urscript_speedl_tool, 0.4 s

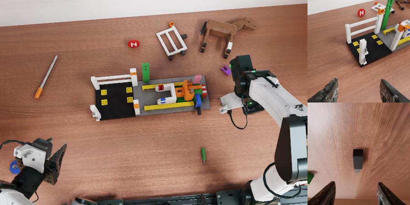R 362 836 293, 49 87 7, -16 1 99, 43. L -255 692 119, 33 45 83, 93 0 -37, 40. Camera 910, 1 94 33, 100 -1 0

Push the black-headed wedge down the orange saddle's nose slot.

speedl(in_tool([-0.002, 0.003, 0.050, -0.02, 0.00, 0.01]), a=5) # right
rq_move(143) # right
speedl(in_tool([0.000, 0.000, 0.000, 0.00, 0.00, 0.00]), a=5) # left
rq_move(149) # left
